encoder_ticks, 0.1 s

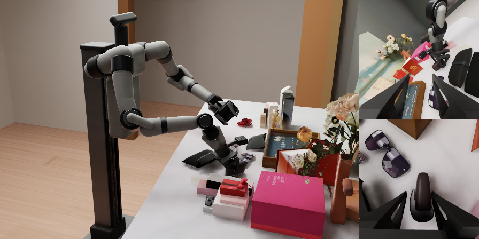R joints -21 23 -29 -96 9 61 -28, 580 -86 27, 35 36 -87, 69 -73 -3, 57. L joints -6 55 -25 -108 -1 -34 -17, 515 87 178, 50 -86 -6, -64 -32 -70, 51. Torso joints 598. Base. Camera 971 -1629 818, -36 87 -34, 93 38 0
1809,2313,1717,960,2150,2741,1732,57,1979,2672,1759,821,2031,1663,1852,51,598,0,0,2048

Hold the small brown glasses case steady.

1809,2313,1717,961,2150,2739,1732,45,1979,2672,1759,822,2031,1663,1852,52,598,0,0,2048
